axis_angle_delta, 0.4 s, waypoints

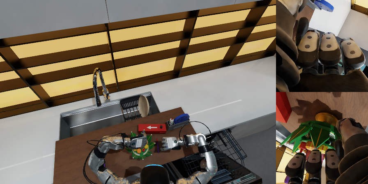R 229 -92 134, -5 29 -96, 17 -94 -30, 25, tips 13 -87 144, 10 -123 142, 12 -90 92, 28 -90 92, 44 -95 87. L 265 47 227, 78 -21 -58, -27 -96 -2, 19, tips -6 97 134, -8 128 133, 0 97 84, 14 99 85, 28 102 82. Camera -56 61 1038, 63 1 -78, 1 -100 -1

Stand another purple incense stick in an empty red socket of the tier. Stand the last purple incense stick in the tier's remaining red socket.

right position: 1.1 -1.0 -4.6; rotation: -0.65 -0.39 -0.65 9.8; gripper: 2.9; thumb: 0.0 0.0 0.0; index: 0.0 0.0 0.0; middle: 0.0 0.0 0.0
left position: 0.6 1.5 0.9; rotation: -0.81 -0.46 0.37 11.0; gripper: 2.3; thumb: 0.0 0.1 0.0; index: 0.0 -0.1 0.0
